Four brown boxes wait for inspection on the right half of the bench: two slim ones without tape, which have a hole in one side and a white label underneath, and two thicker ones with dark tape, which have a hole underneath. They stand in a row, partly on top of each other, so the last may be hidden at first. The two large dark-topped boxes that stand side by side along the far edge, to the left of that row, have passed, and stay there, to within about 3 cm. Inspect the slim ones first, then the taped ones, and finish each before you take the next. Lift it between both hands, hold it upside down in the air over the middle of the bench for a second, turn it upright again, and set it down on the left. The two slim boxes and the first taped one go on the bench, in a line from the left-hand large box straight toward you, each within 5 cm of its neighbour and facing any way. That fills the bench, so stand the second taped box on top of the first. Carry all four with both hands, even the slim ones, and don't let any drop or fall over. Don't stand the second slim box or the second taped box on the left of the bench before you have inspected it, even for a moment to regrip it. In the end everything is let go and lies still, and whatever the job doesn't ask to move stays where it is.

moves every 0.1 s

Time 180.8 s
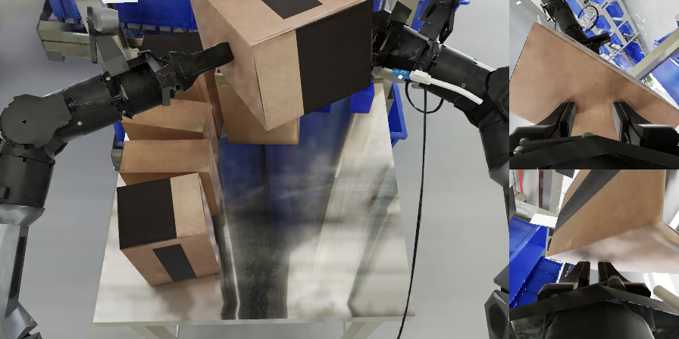C560 R518601362414486549496406466009 L487599345590500544467566567045

R494501492501497498500 L505503498556501529500
R494502492501497498500 L505503497555501529500
R494502492501497498500 L506505497555501529500
R494502492501497498500 L506507497555501530500
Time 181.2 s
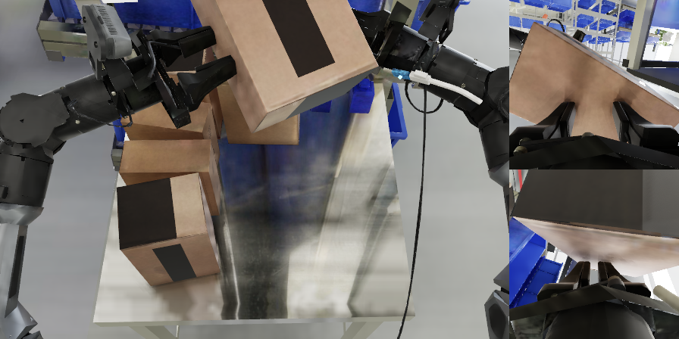C560 R518601362414486549496406466009 L486598345589499545455502589045

R494502492501497498500 L506508498555501530500
R495502492501497498500 L506508498554501530500
R495502493501497498500 L506509498554501530500
R495502493501497498500 L506509499553501530500
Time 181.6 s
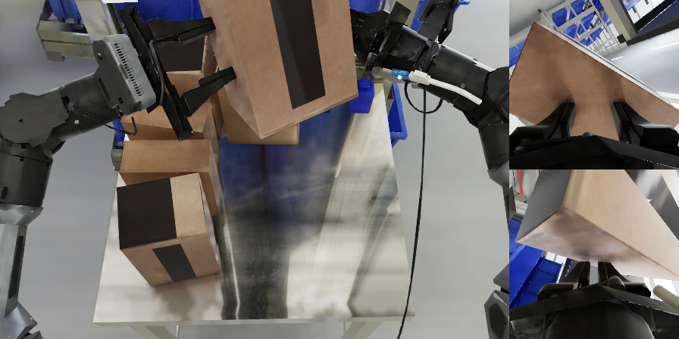C560 R518601362414486549496406466009 L486598344589498545462444573045

R495501493501497498500 L506510499535501522500
R495502493501497498500 L506510500517502513500
R496501493501497498500 L506510500504503505500
R496501493501497498500 L506510500500503503500
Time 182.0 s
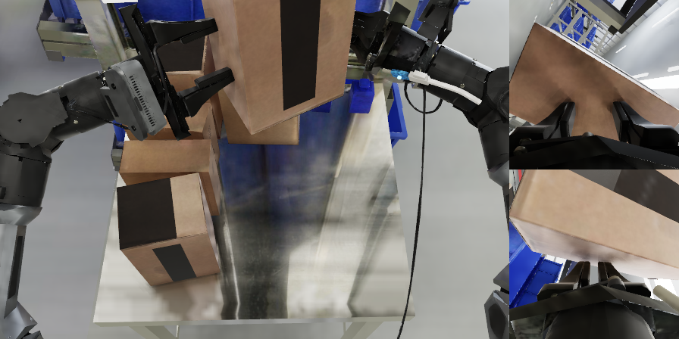C560 R518601362414486549495406466009 L486598344589498545473417550045

R496501493501497499500 L506510500499503503500
R496501493501497499500 L506510500498503502500
R496501493501497498500 L506510500497503502500
R496501493501497498500 L506510500497503502500
R496501493501497499500 L506510500497503502500
R496501493501497499500 L506510500497503502500
R496501493501497498500 L506510500497503502500
R496501493501497498500 L506510500497503502500
R496501493501497499500 L506510500497503502500
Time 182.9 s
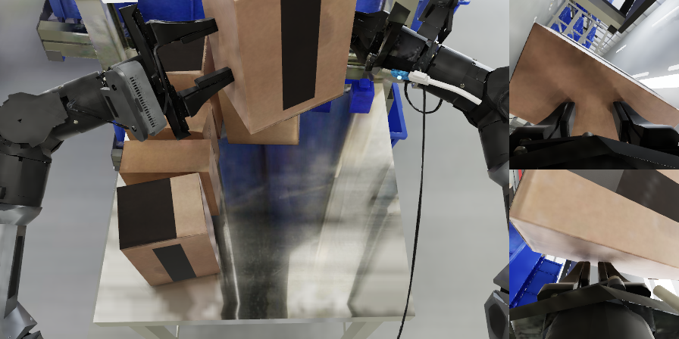C560 R518601362414486549495406466009 L486598344589498545474417549045

R496501493501497499500 L506510500497503502500
R496501493501497498500 L506510500497503502500
R496501493501497499500 L506510500497503502500
R496501493501497499500 L506510500497503502500
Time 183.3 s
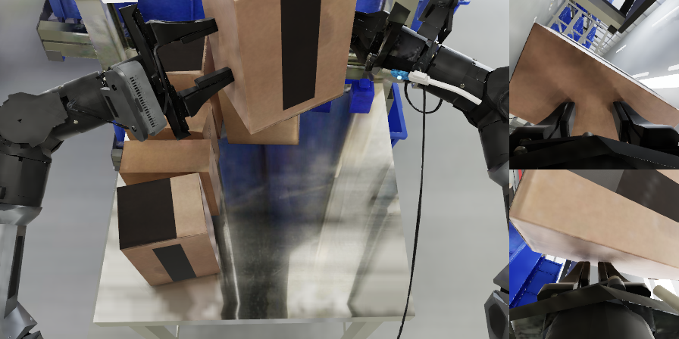C560 R518601362414486549495406465009 L486598344589498545474417549045

R496501493501497498500 L506510500497503502500
R496501493501497499500 L506510500497503502500
R496501493501497499500 L506510500497503502500
R496501493501497499500 L506510500497503502500
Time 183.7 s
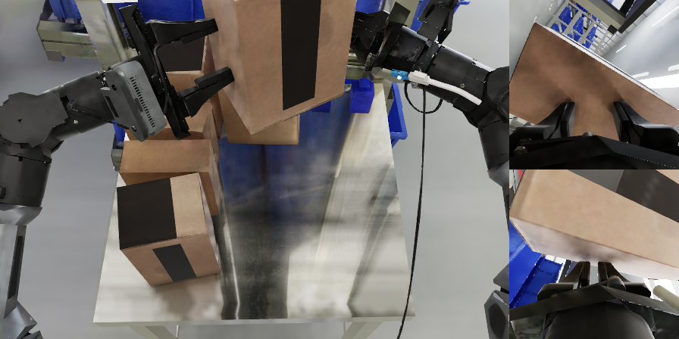C560 R518601362414486549495406465009 L486598344589498545474417549045

R496501493501497499500 L506510500497503502500
R496501493501497499500 L506510500497503502500
R496501493501497499500 L506510500480504493500
R496501493501497499500 L506510500462505484500
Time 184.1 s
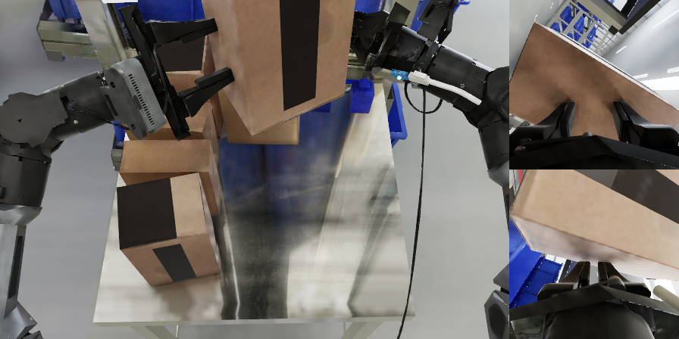C560 R518601362414486549495406465009 L486598344589498545472419551045

R496501493501497499500 L506510500448505477500
R496501493501497499500 L506510500443506475500
R496501493501497499500 L506510500441506474500
R496501493501497499500 L506510500441506474500
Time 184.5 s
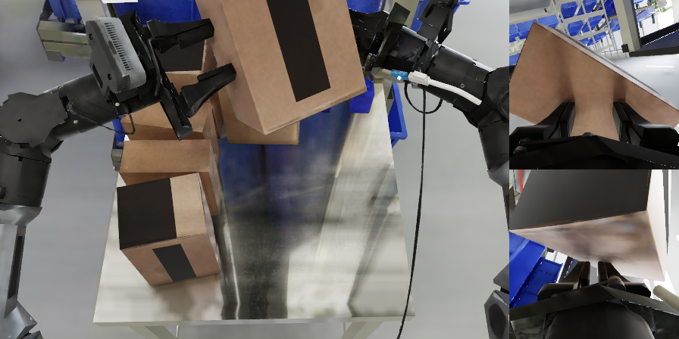C560 R518601362414486548495406465009 L486597344589499545457468584045

R496501493 L506510500441506473500
R496501494 L507511500442506473500
R496501494 L507511499442506474500
R496501493 L507511499442506474500
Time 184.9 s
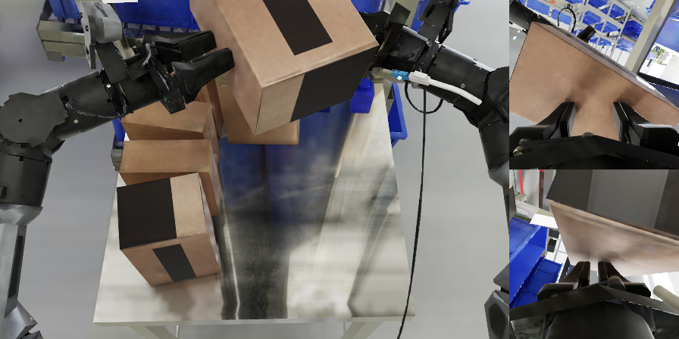C560 R518601362414487548495406465009 L486597345589499545460544580045

R495501493500497499500 L507510497442507474500
R495501493 L508510497443507474500
R495501493 L508510496443507474500
R495501493 L509509495443507474500
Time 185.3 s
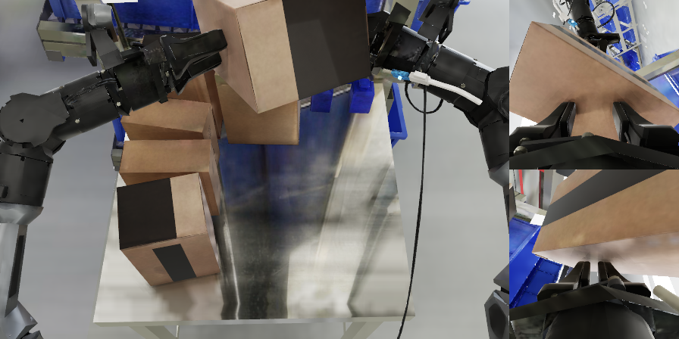C560 R518601362414487548495406465009 L486597346589499545479588543045

R495501493501497499500 L509507494443507474500
R495501493501497499500 L508506494444507474500
R495501493501497499500 L508505494444507474500
R495502493501497498500 L509505493444506474500
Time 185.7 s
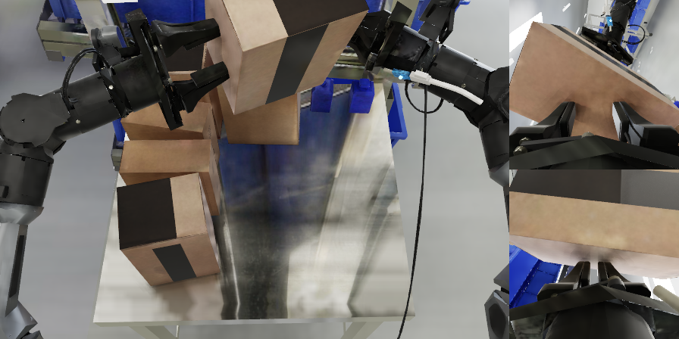C560 R518601362414486548496406465009 L485598347590499545513596475045

R489506489501497497500 L501509490461502485500
R483510485502496495500 L494514486478499497500
R479513482503495494500 L487518484491497507500
R478513480504495494500 L484521485494496511500
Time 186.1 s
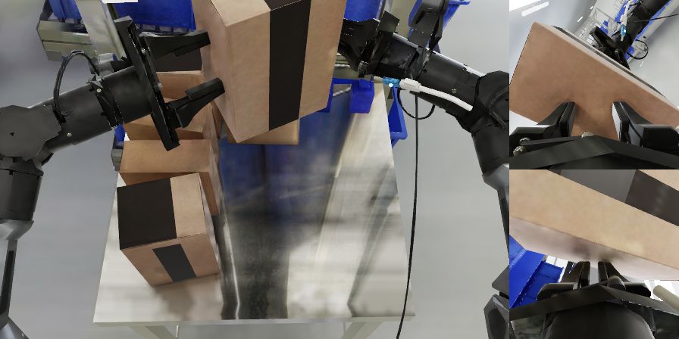C560 R514604360412488546494406465009 L482600343588505547521586453045

R479513481504495494500 L482524487495495512500
R480512482504496494500 L482526490494494513500
R482512484504497494500 L481528492494494513500
R483511485504498495500 L480530494493493513500
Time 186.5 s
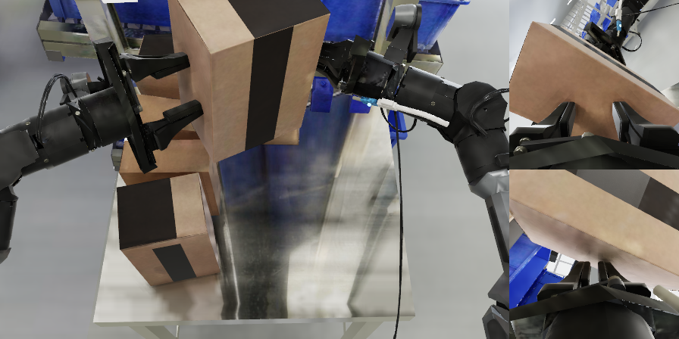C560 R507609355409493542490408463009 L476603337583515553515587453045

R479513483505498495500 L474534493492491515500
R476515481505498494500 L469538492491488518500
R480512484504498495500 L474536495491490516500
R479511484504499495500 L471536495492488514500
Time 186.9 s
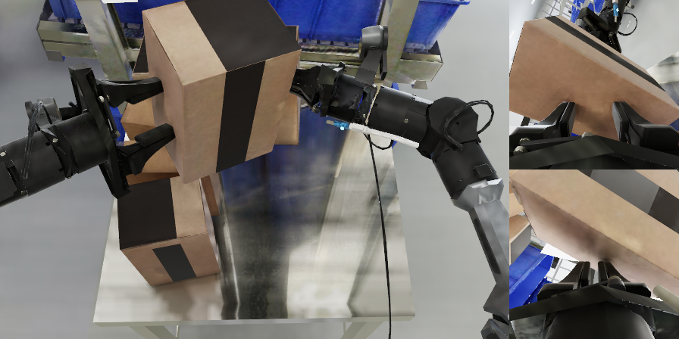C560 R499616350407498538486410459009 L467608332573527562508587452045

R476512483505499496500 L467538495492486514500
R482507487504500497500 L474534499493489511500
R481507486504500497500 L472533500494488511500
R478508484504500497500 L468533499494486511500
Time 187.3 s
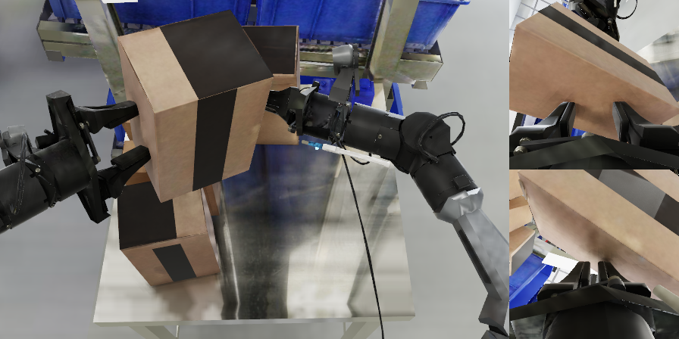C560 R491621345407501536482412457009 L459612327562534571506588452045

R473510481505500496500 L464534497495484512500
R472510480505499496500 L462533496496484512500
R474508481504500497500 L463532497497485512500
R478507484504500497500 L466529499497486511500
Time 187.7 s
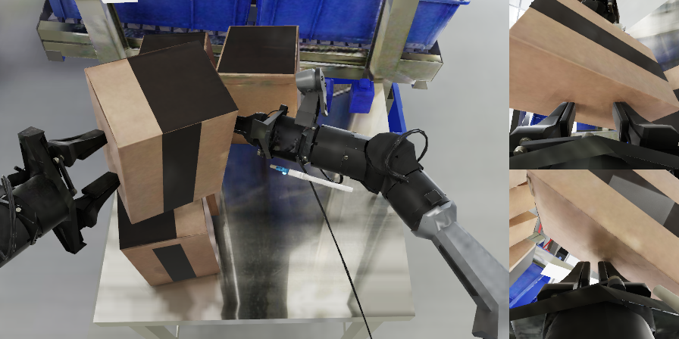C560 R480627339406505535478415453009 L448618320546538580505589455045

R486504489503500498500 L473525504496489509500
R490502491503500499500 L476522506497491507500
R493503494502501499500 L478522508496492506500
R494503495 L479522508496493507500
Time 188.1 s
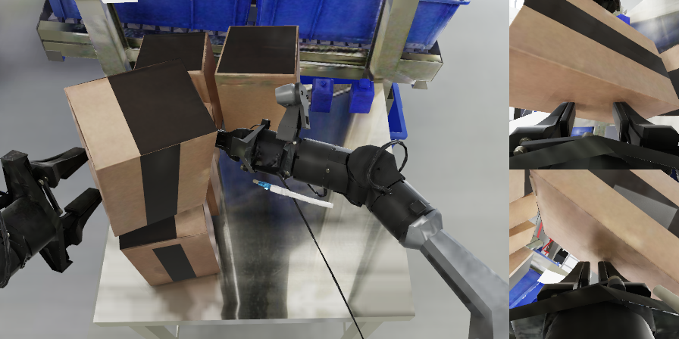C560 R475629336406507534477416451009 L443620317538539584504590456045

R495502497502501498500 L482520508497494507500
R497502497502501498500 L484519509497495506500
R498502498 L485519510497495506500
R498504499502501498500 L486520510496496506500
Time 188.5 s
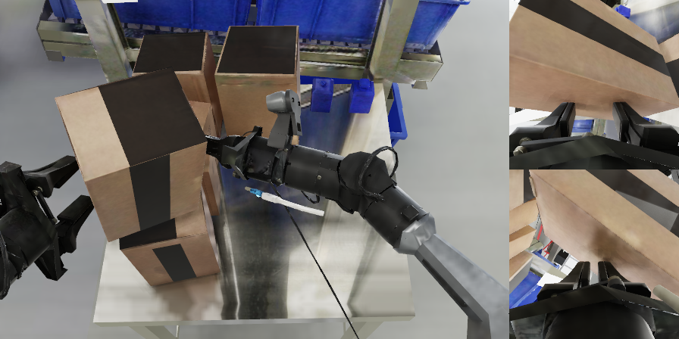C560 R473630334406508533476417451009 L440622315534539586504590458045

R498504499503501498500 L486520510496496505500
R498503499503501498500 L487519510496496505500
L489517511496497504500
R502499502 L492515512496498504500
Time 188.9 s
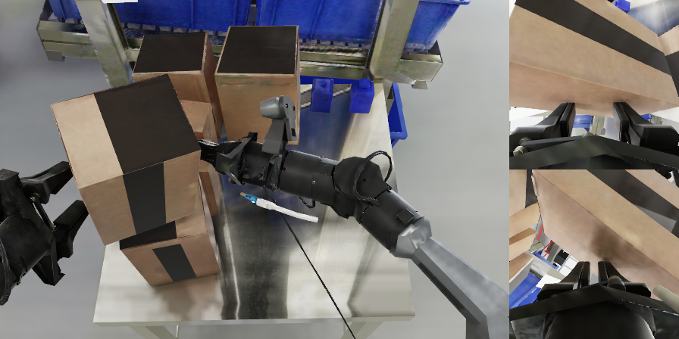C560 R471632333406508533475418449009 L438624315531539587503591458045

R502499502 L492515513496498504500
R503499503 L493514513496499503500
R503499503 L493514513495499503500
R503498503 L494514512495499503500
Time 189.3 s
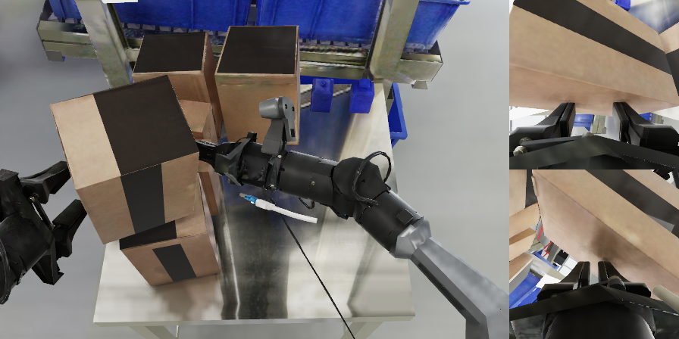C560 R471632333406508533474418449009 L437624315530539587503591459045

R503499503 L495513511495499503500
R503498503 L496511508496499502500
R503498503 L498509505497500501500
R503498502 L500506501
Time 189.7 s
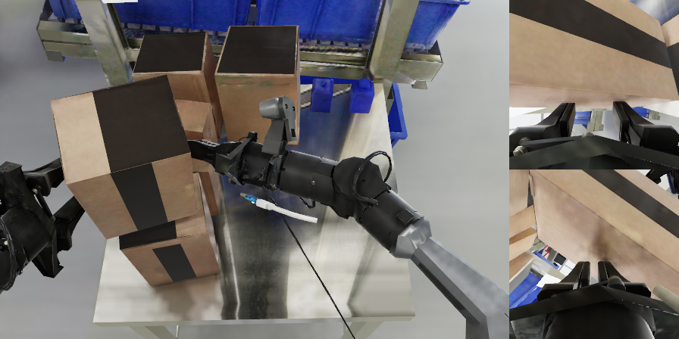C560 R471632333406509534474418449009 L436627318528542586502590456045

R502498501 L501503499
R502498501 L502501498
R501498501 L502500498
R501498501 L501500498
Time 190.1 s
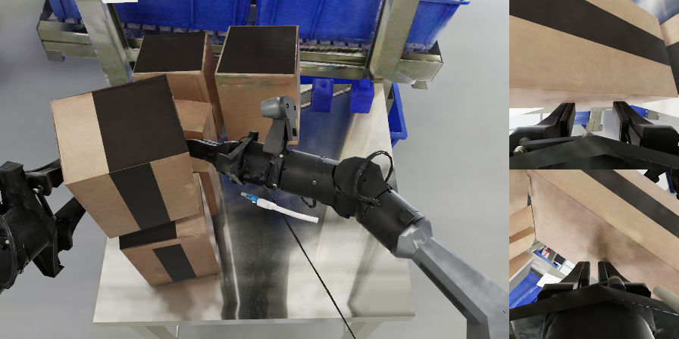C560 R472632333406509534474418449009 L436627318529542586502590456045

hold
hold
hold
hold
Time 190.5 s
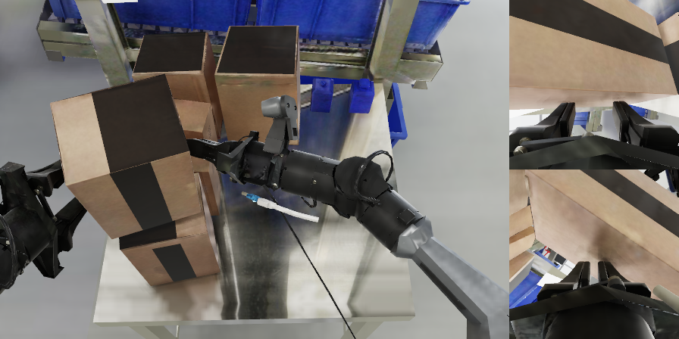C560 R472632333406509534474418449009 L436627318529543586501589455045

hold
R498505496500500499500 L499506495
R497510491501500497500 L497514490500501500500
R496517489502500495500 L496520487499502500500
R496522489502500494500 L498521486500503500500
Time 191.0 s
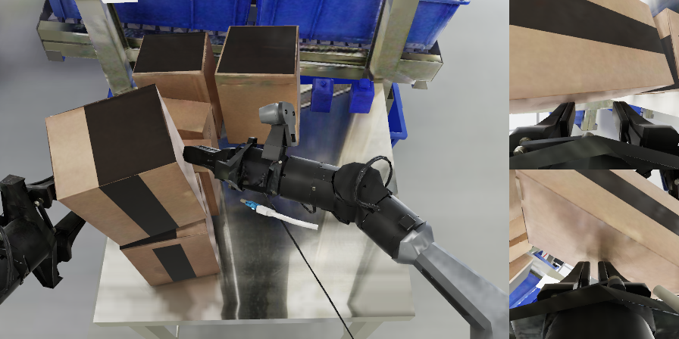C560 R471633330406510533473419448009 L434633316529544585501588453045

R497523494502501494500 L501516490501504499500
R498522499501501495500 L503512493501504499500
R497520508501502496500 L502507503501503499500
R495518515500502497500 L500506510
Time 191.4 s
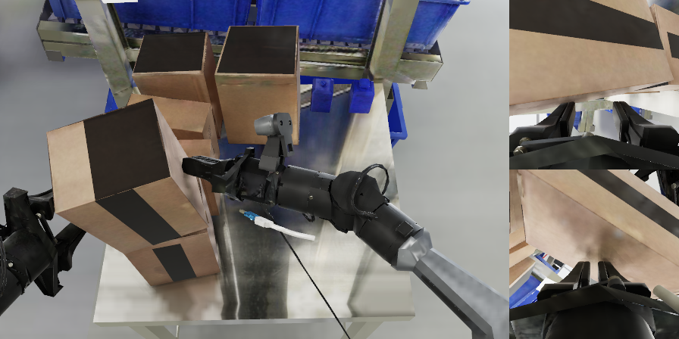C560 R471636328406512533471421445009 L433637315530544585500589454045

R495517515499502498500 L500504509
R496516513499502498500 L501503506
R496514513 L498501502
R496513514 L495500500
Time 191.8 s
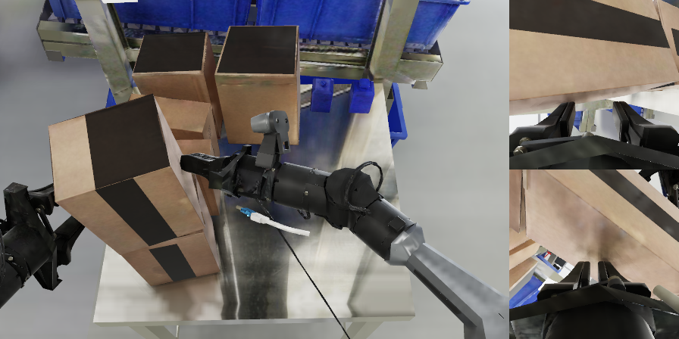C560 R469637331406512533470422446009 L432638317531544585499589454045

R496514516 L492499499500499499500
R497514518 L489498499501496499500
R501513518 L486497499501493500500
R506513518499502498500 L485497498502492500500
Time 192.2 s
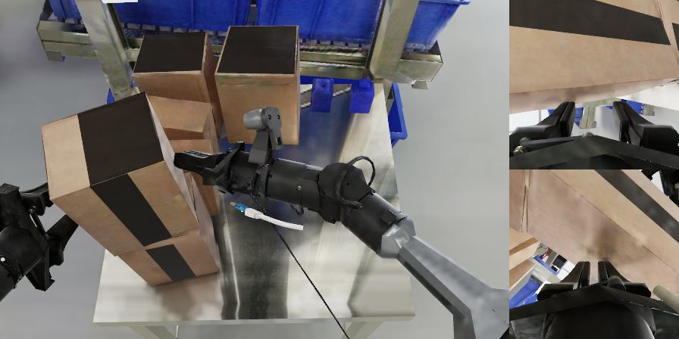C560 R467638332406512531472421445009 L429638317528543586500589455045

R515512517499503497500 L490496498501494499500
R520511517499504497500 L496495498501496499500
R522510517499504497500 L500494498
R522510515499504497500 L501493499500498498500
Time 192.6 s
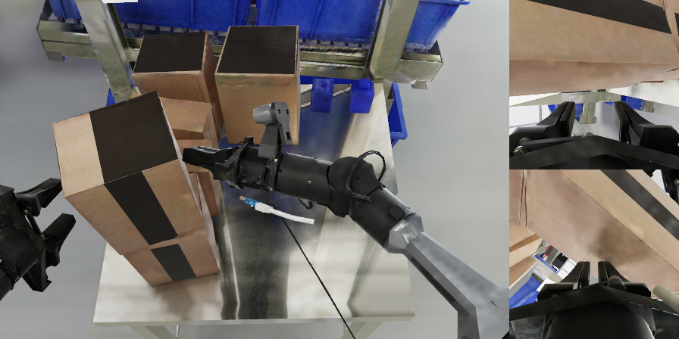C560 R470637333406512531472422444009 L427638317526543586500589455045

R520511513498504497500 L500492499
R518512512498504497500 L499492499
R517513513498504498500 L498493500500498498500
R517513514498505498500 L497492500
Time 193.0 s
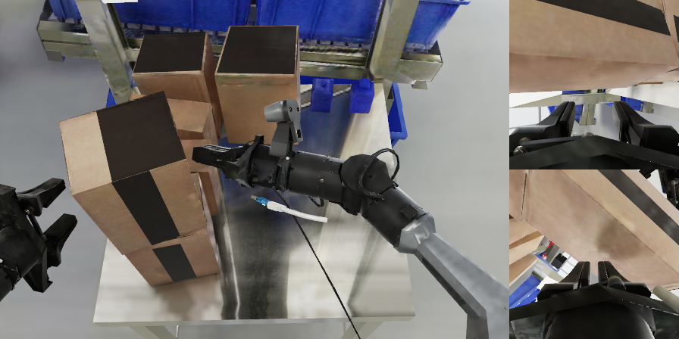C560 R474636333405512530473422444009 L429637316527544586500589455045

R517514515498505497500 L498493500
R514513515498505498500 L497494501500498498500
R511513514498505498500 L496495502500497498500
R509515514498505497500 L496496502500497498500
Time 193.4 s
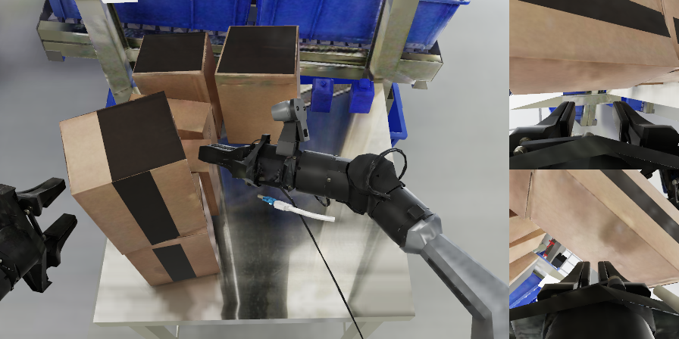C560 R476636333405512530473422444009 L429637316527544586499589455045

R508515514498505497500 L496496502500497498500
R508514514497505498500 L495496502500496498500
R508514514497505498500 L495496502501497498500
R507512513498504498500 L496497501
